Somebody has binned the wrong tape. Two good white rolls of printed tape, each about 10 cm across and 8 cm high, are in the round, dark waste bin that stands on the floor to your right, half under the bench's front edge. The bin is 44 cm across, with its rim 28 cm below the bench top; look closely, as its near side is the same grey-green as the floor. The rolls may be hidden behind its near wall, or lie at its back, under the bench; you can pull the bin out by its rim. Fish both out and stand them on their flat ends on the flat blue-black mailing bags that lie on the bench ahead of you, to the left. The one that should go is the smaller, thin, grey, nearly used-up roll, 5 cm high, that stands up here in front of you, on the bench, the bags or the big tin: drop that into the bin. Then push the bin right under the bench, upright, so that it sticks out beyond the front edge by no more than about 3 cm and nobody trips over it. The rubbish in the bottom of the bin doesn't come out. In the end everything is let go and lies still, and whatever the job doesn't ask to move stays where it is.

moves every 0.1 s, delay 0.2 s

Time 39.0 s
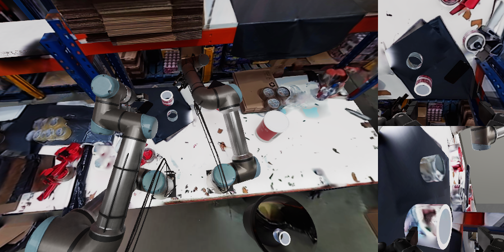C562 R467734453433542439463409479087 L427664374496587549400500493087

R509485470498500493500
R505491480499500496500
R503496489
R501498494
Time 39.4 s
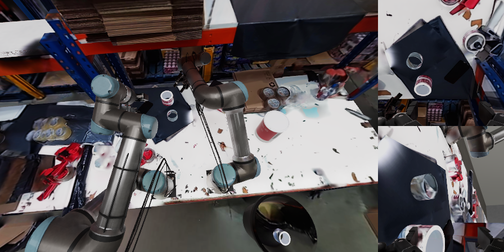C562 R470728444437546438456412480087 L427664374496587549400500493087

R501499497
hold
hold
hold
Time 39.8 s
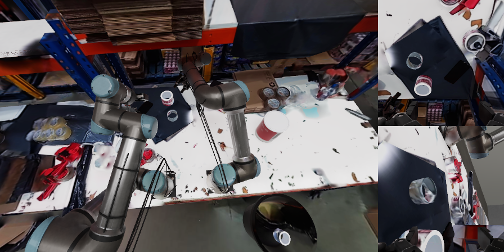C562 R470728442437547438455413480087 L427664374496587549400500493087

hold
R503497486499500498460
R507493472498501496460
R514488447496502493460
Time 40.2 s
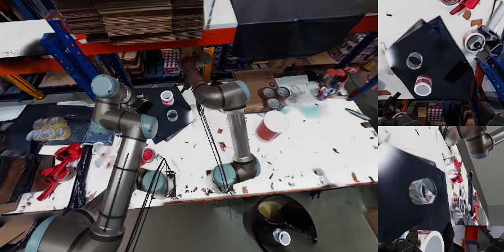C562 R471727442437547438455413480087 L427664374496587549400500493087

R520484426495504490490
R528485409494506489469
R534486397494508489485
R543492394494510489494
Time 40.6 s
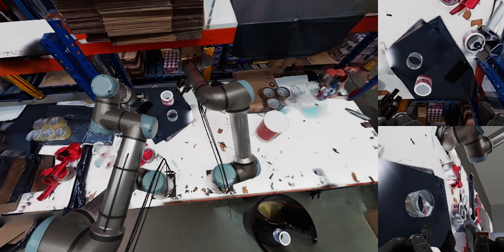C562 R474725431439548437450415483052 L427664374496587549400500493087

R551497393493511490494
R561503397493512491500
R568507401494513492500
R575511406494514492500
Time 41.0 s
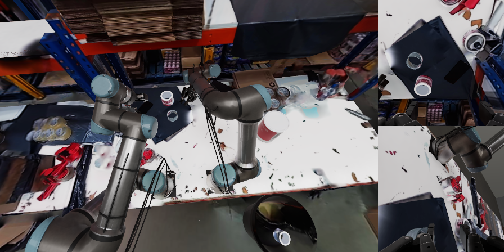C562 R484722407439551439441419491042 L427664374496587549400500493087

R579513410495514492500
R582514413495515492500
R584515415495515492500
R584516415496516492500
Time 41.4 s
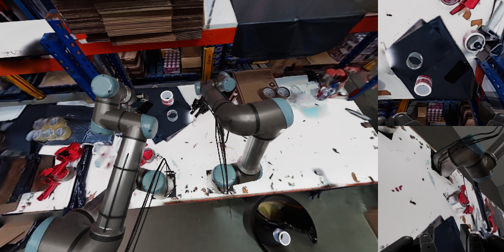C562 R505724382436553445435424503042 L427664374496587549400500493087

R584517416496516492500
R584517415497517492500
R583518415497518491500
R583518414497519491500
